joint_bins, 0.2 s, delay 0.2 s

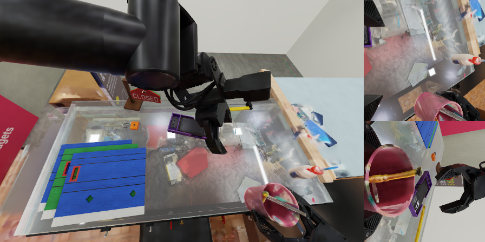R joints -52 -108 141 -128 -11 -49 -29, 146 -221 248, 75 57 -34, 61 -79 1, 85. L joints 79 160 78 -108 67 36 -33, 308 -153 285, -26 -54 -80, -92 40 3, 103. Camera 164 26 656, 50 -10 -86, -8 -99 7

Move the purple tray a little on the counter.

122 143 153 128 154 136 89 156 124 131 122 135 124 135 124 255
